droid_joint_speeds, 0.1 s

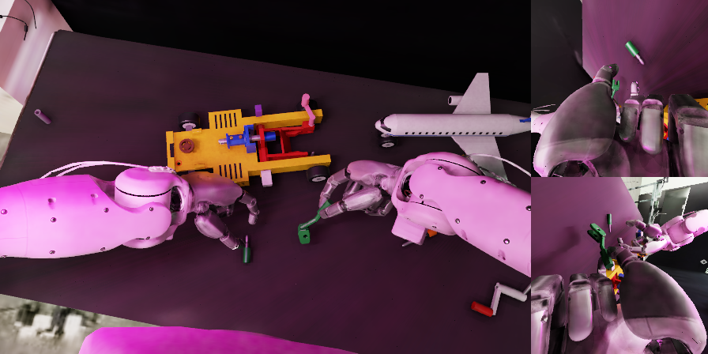R joints 98 -39 -42 86 -25 13 -6, 397 -76 93, -54 63 -56, -70 4 72, 13, tips -43 -86 195, -42 -105 195, -26 -78 97, -6 -81 91, 13 -87 80. L joints 84 -48 -30 101 -67 -3 -8, 338 61 62, -43 -43 -80, 90 -18 -39, 42, tips -53 73 194, -53 126 195, -28 80 95, -8 83 91, 11 89 80. Camera 220 2 802, 30 5 -95, 16 -99 0

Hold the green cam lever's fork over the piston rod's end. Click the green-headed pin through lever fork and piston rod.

[0.00, 0.00, 0.00, 0.00, 0.00, 0.00, 0.00, 1.00, 0.000, 0.000, 0.000, 0.000, 0.000, 0.000, 0.000, 0.000, 0.000, 0.000, 0.000, 0.000, 0.000, 0.000, 0.000, 0.25, 0.17, -0.26, 0.21, -0.96, 0.02, -0.07, 0.57, 0.000, 0.000, 0.000, 0.000, 0.000, 0.000, 0.000, 0.000, 0.000, 0.000, 0.000, 0.000, 0.000, 0.000, 0.000]
